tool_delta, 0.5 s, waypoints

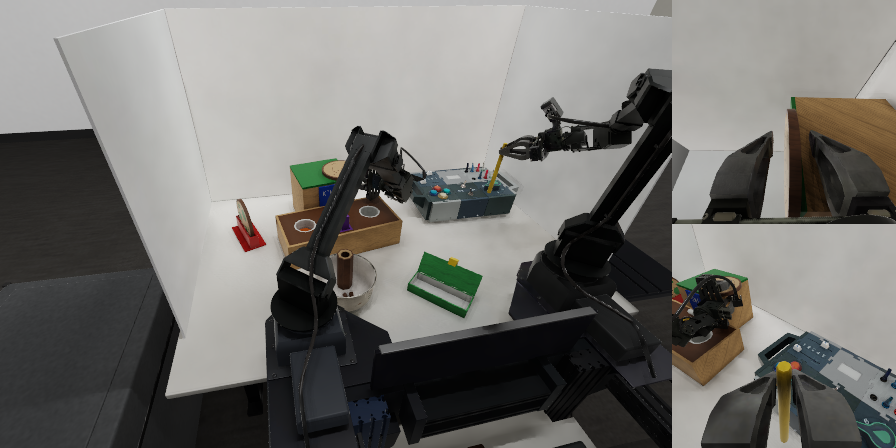R 476 377 867, -73 40 56, 61 0 79, 11. L 62 491 976, -64 1 77, 1 100 0, 38. Camera 664, 0 59 81, 100 0 0

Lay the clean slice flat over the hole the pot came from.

R500500500500500500489 L500501499500500499462
